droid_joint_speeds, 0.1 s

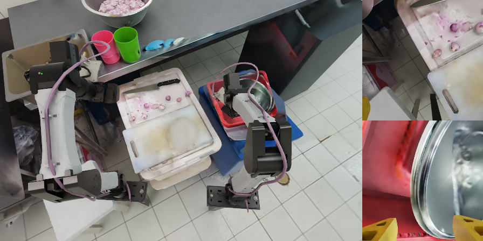R joints 7 96 64 -37 21 -46, 376 -248 89, 39 -31 -87, 64 -58 50, 45. L joints 13 77 97 -84 5 11, 270 275 298, 45 0 -89, 0 -100 0, 94. Camera -100 -28 840, 46 3 -88, 6 -100 0

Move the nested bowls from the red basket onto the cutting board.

[-0.06, 0.14, -0.05, 0.22, -0.02, -0.06, 0.54, 0.00, 0.00, 0.00, 0.00, 0.00, 0.00, 0.00]
